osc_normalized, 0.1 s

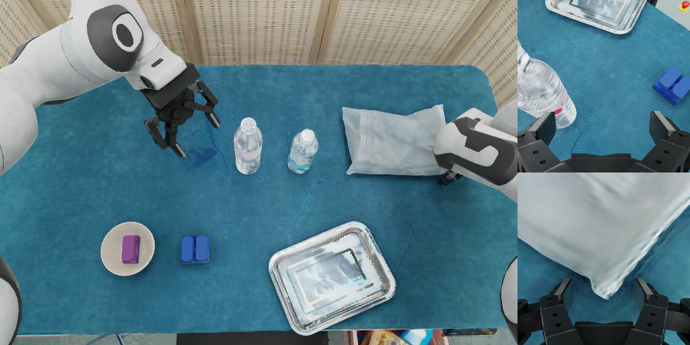R 599 -433 22, 0 -1 -100, 66 -75 1, 56. L 548 175 202, -37 -46 -80, -79 61 1, 85. Camera 227 30 877, 36 2 -93, 9 -100 1

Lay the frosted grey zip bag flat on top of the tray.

[-0.003, 0.001, -0.002, -0.003, -0.001, 0.011, -0.32, 0.001, 0.000, 0.002, 0.009, -0.005, 0.001, -1.00]
